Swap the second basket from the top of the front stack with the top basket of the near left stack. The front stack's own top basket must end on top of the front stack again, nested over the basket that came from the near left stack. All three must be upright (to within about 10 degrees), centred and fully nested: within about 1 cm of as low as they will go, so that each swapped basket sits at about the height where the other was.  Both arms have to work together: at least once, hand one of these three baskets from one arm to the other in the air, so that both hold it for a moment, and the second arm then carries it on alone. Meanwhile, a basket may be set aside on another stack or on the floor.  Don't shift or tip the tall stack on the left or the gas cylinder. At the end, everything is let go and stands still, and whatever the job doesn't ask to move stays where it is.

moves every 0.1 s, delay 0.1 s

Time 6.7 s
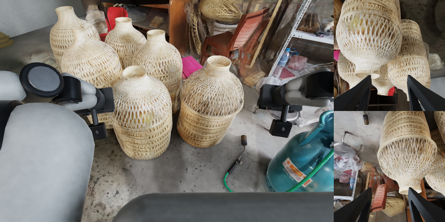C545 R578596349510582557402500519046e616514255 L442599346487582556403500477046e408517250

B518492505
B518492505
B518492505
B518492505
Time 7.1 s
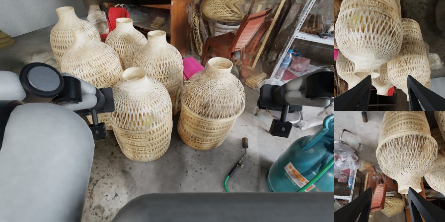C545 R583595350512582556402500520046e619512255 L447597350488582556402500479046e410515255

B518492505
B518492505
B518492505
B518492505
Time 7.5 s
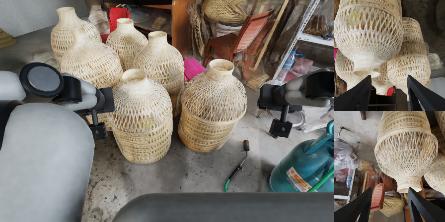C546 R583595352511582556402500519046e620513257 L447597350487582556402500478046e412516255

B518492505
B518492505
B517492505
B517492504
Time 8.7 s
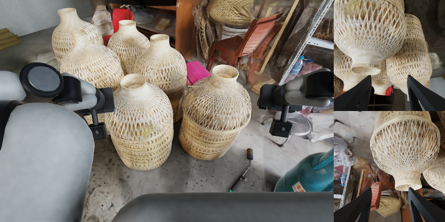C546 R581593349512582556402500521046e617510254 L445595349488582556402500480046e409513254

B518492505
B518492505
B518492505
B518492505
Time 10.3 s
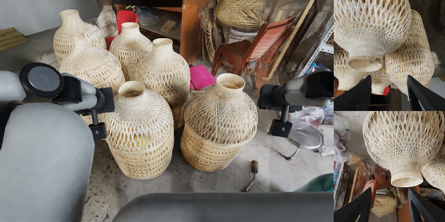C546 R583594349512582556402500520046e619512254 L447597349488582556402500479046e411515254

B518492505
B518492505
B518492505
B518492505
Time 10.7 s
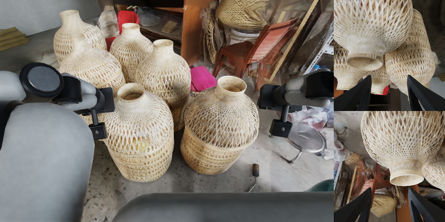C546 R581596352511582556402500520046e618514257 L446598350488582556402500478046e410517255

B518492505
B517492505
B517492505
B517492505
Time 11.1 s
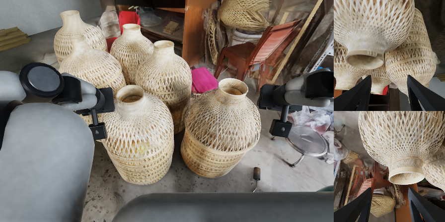C546 R582594351511582556402500520046e619511257 L446596350488582556402500479046e411514255

B518492505
B518492505
B518492505
B518492505
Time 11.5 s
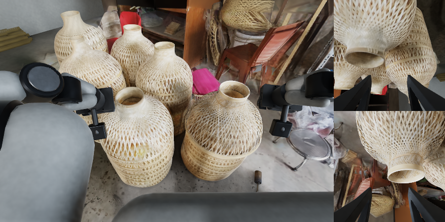C545 R586594352511582557402500519046e623511258 L450596350487582556402500478046e415514254

B518492504
B518492505
B518492505
B518491505
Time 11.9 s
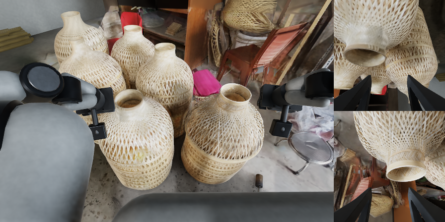C546 R581591348512582556402500521046e617509253 L446593348488582556402500480046e409512253

B518491505
B518491505
B517492505
B517492505
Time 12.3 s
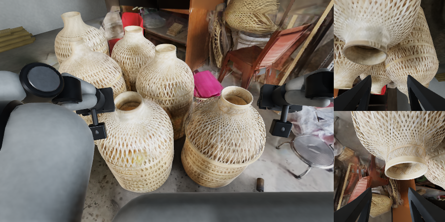C546 R581598352511582556402500520046e618515258 L445600351488582556402500479046e409519256

B517492505
B518492505
B518492505
B518492504
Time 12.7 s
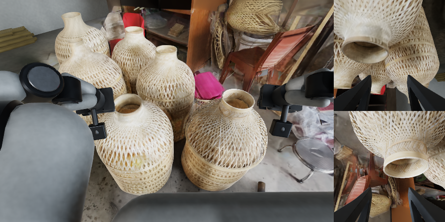C546 R583594353511582556402500520046e619511258 L447596352488582556402500479046e411515256

B518492504
B518492505
B518492505
B518492505
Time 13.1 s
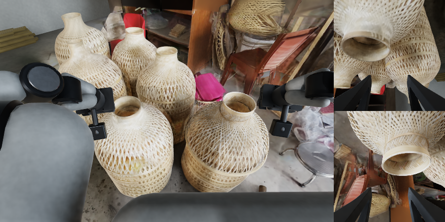C546 R579593351512582556402500521046e615511256 L443595351488582556402500479046e407514256

B517492505
B517492505
B517492505
B518492505
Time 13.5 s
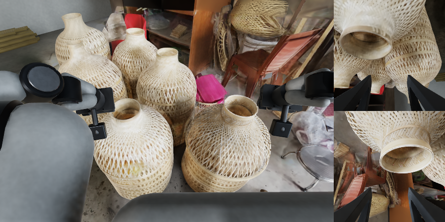C546 R583599350511582556402500519046e620516256 L447601348487582556402500478046e412520253

B518492505
B518492505
B518492505
B518492505
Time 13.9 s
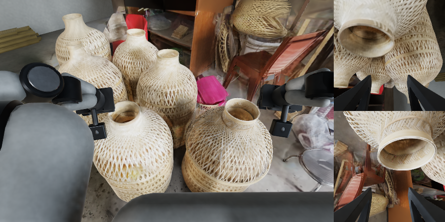C546 R583594353511582556402500519046e620512259 L447596351487582556402500478046e412515256

B518492505
B513493503
B508495501
hold
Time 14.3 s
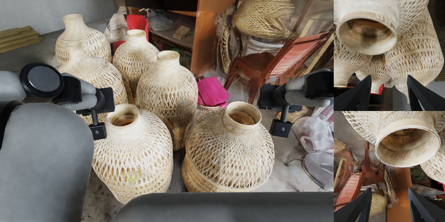C545 R580599350512582556402500520046e616517255 L444601349488582556402500479046e408520254

hold
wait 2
R504507505 L498507506
R507514510 L496514511
R511525515 L492526517
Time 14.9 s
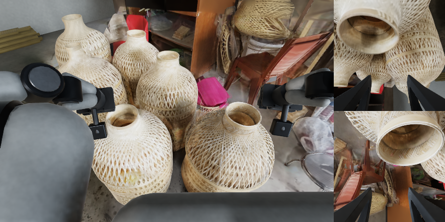C546 R581599354513581557402500521046e616520257 L443602354488581557402500480046e406524258

R512532517 L491534521
R513536517 L492539523
R510537515 L494540522
R506535511 L497536516e506546510
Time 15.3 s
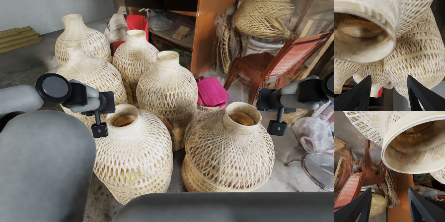C546 R586609361512581557402501520046e619535260 L439613363488581557402499480046e404541262

R505532509e497540505 L498533512e507534509
R502528506e496528504 L501527507
R500523505 L502522506
R498516506 L502521502
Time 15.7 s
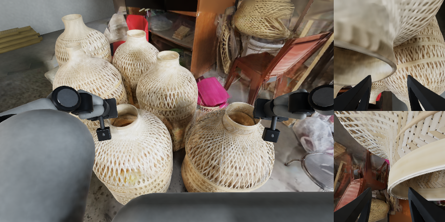C546 R589622364513581557402501521046e618551261 L437624369487580558402499480046e406556265

R498518502 L501523499
R497515499498499501460 L502517497498501499460
R497510497498499502460 L501510497498501499460
R499504499499500501469 L501505497499500499468
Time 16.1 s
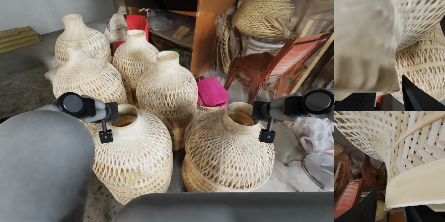C546 R589626365512582557402500521021e617557262 L437630369488581557402500480022e407561265

R499502499500500500489 L499504498499500500488
R499502499500500500490 L499504497499500500488
R499502499500500500490 L499504498499499500488
L499504498
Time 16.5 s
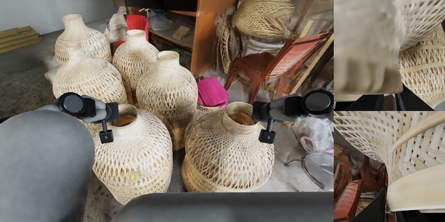C546 R589627365512582557402500521011e617556262 L438630369489581557402500481012e407561266

L499504498
L499503498
L499503498
L499503498
L499503498
L499503498
L499502498
L499502498
L499502498
L499502499
L499502498
L499502499
L499502499
L499502499
R499489500 L499490499
R500478500 L499478498
R499461500500498501490 L500456499500499500490
R500446503 L498437503502498501490
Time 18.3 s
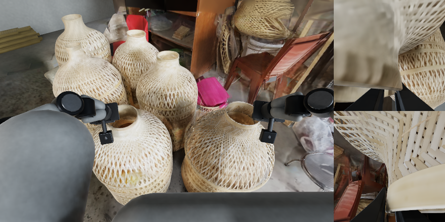C546 R588622364511583555402499521011e618551262 L438628365489585552402501478010e406555265

R501437506502498499490 L497420509504499502491
R501437505501497498490 L499416511505499502491
R501440503501497498490 L500417508505499502491
R501440503 L500418506504499501491
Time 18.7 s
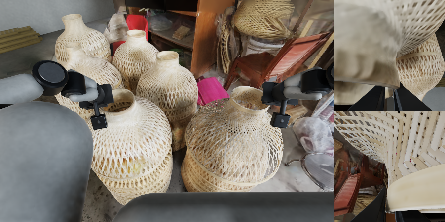C546 R588600365509583555402499518011e619536261 L437602366486584552404500474010e405538264

R498440504501497499490 L493420502504498501491
R495441503501497499490 L485421500504496502491
R491444505502497499490 L470429495504492503491
R485448505502495499490 L460437492504490502491
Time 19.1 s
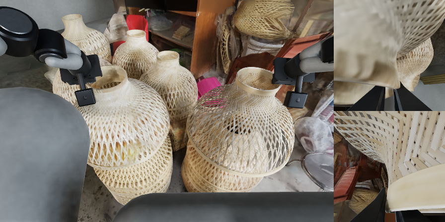C546 R587582365508583556401500515011e618527261 L433580364483584551405500468010e406523260

R475456507501494500490 L448451488504487502491
R468462507501493501490 L444462486504486501491
R462471507502492502490 L442474483503486501491
R461477506501492501490 L441476485503486501491
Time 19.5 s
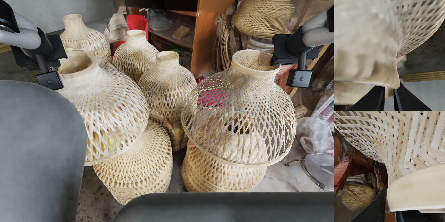C546 R577568367504582557400500507011e616531266 L411568358472584547413499451010e410508251

R462484505501493500490 L441476486503486501491
R461486506502492500490 L442477485503486501491
R463489505501492500490 L443478484503487501491
R464491505501493500490 L444479485503487501491
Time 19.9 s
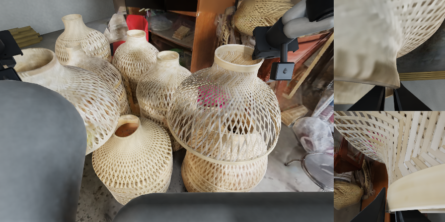C546 R563564369498582557400500498011e613536275 L385563351461583540426498433010e413502247

R469492504501494500490 L444481485503487500491
R472493504501494500490 L444484484502487500491
R487493503501497500490 L444484485502486500491
R496493501 L445481488503487500491
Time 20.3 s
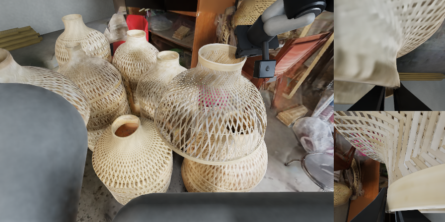C546 R551564370493583556401499490011e609539282 L360560342453583530443498418010e413503248

R501494500 L450484490503488500491
R501494500 L453486491503489500491
R501494501 L467490494502493500491
R501494501 L477491497502495500491
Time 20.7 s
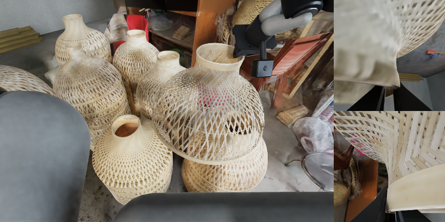C546 R550564370493583556401499489011e609539282 L338556335448583522459499409010e410509253

R501496500 L492491503
R501498500 L499491506
L503490506502502501491
L503488507503502501491
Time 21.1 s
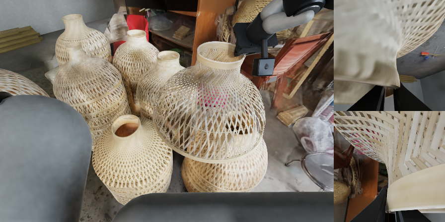C546 R551563371493582557401499489011e609538282 L333557334448583519463499407010e408513256

L503487507503502501491
L503487507503502501491
L503489505
L502493503
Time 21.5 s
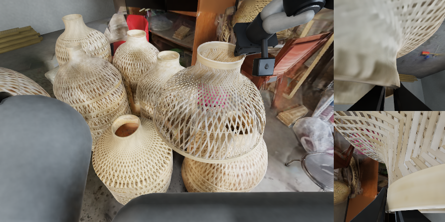C546 R551563371493582557401499489011e609538282 L334556335448583520463499407010e408513256

L502496503
L501498501
hold
hold
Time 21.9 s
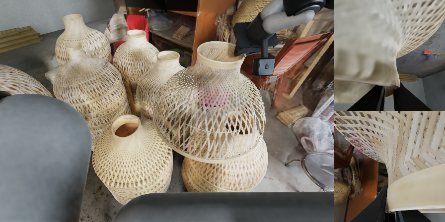C546 R551563371493582557401499489011e609538282 L334555336448582522462500408009e408512255

hold
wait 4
R489500501500499500490
R478500502
R459501503500497500490
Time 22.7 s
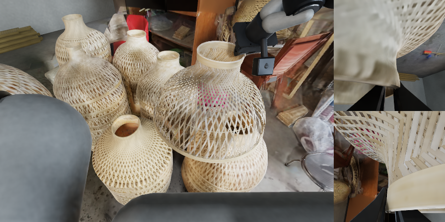C546 R548562371494582557401500489011e606539285 L334554336448582522462500408009e408512255

R448502504500496500490
R439500504501495501490
R436499505501496501490
R436499506501496501490
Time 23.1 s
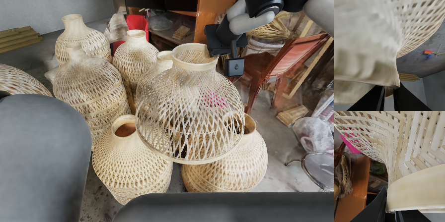C546 R529564372491582556401500484011e599541293 L334554336448582522462500408009e408512255

R434499505501496501490e462492527
R434500504500495501490e460487524
R434497504501495501490
R433497505501495501490
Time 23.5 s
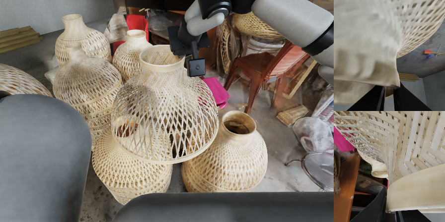C546 R505565374488583555402500479011e584540304 L334554336448582522462500408009e408512255

R433502502500495500490
R436512501500495500490e452496514
R438519501501495500490e453499510
R448533501501496501490
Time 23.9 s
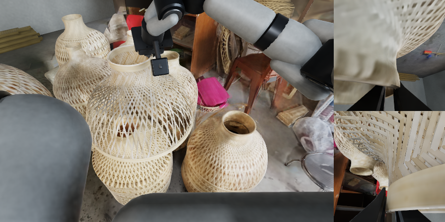C546 R481568376485582555404501473011e565540311 L334554336448582522462500408009e408512255

R455543500500497502490
R470556498498498501490
R482563498
R490562497
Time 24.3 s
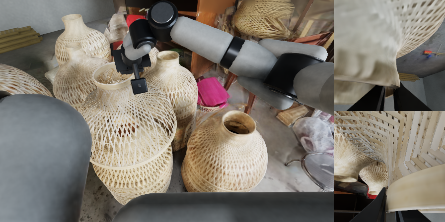C546 R467585378484582555405501470011e554546312 L334554336448582522462500408009e408512255

R495562498
R496559498
R496557497
R495544496
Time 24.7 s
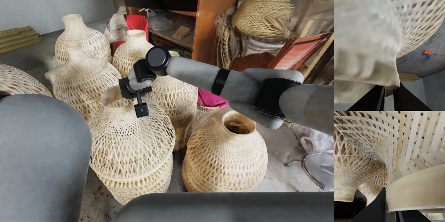C546 R467610378484582555405501470011e552557310 L334554336448582522462500408009e408512255

R494534496
R494524498
R493521497
R494520497
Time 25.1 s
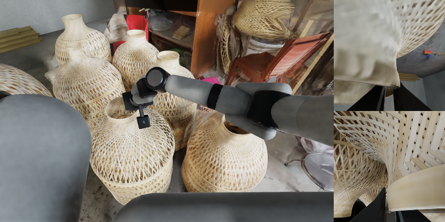C546 R467624378484582554404501470011e550563309 L334554336448582522462500408009e408512255

R495520497e495513496
R495512497e497510497
R496505497
R497502498500499501537
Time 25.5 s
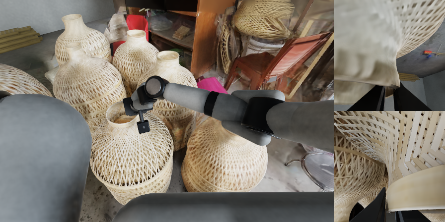C546 R466629377483582555405500470011e548566308 L334554336448582522462500408009e408512255

R497502498500499501537
R498502498500499500529
R499502498500499500509
R498502498
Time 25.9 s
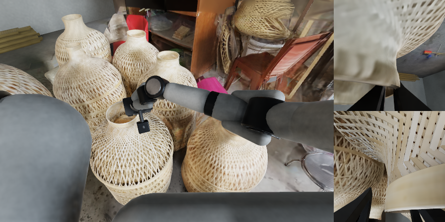C546 R465628377483582555405500469046e548566308 L334554336448582522462500408009e408512255

R499502499
hold
hold
hold
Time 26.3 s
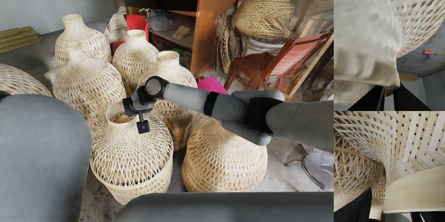C546 R465629377482582554405500469046e548565308 L334554336448582522462500408009e408512255

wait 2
R500489500
R500477500
R502460500
R507450503
R530462499501504499500
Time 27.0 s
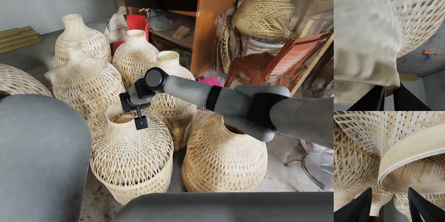C546 R464619376481582553405498468046e552563308 L334554336448582522462500408009e408512255

R549476494501507499500
R566494492500510498500
R572502491500510498500
R570504487499509499500
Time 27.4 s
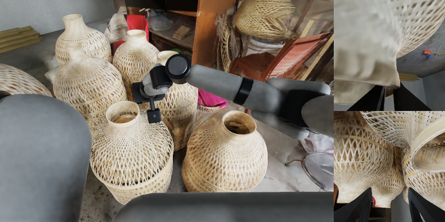C546 R481609373484581556403498475046e568561306 L334554336448582522462500408009e408512255

R569505486499510498500e554501474
R568504487500510498500e550499471
R567503486500510499500
R569502486500510499500
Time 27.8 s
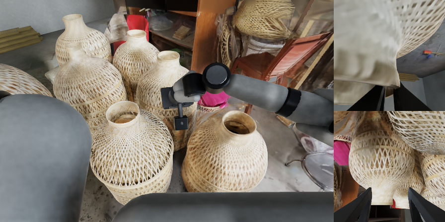C546 R506610367492582557401499487046e589560296 L334554336448582522462500408009e408512255

R568501487500509499500
R566500486499509500500
R566500485499509500500
R566500485500509499500
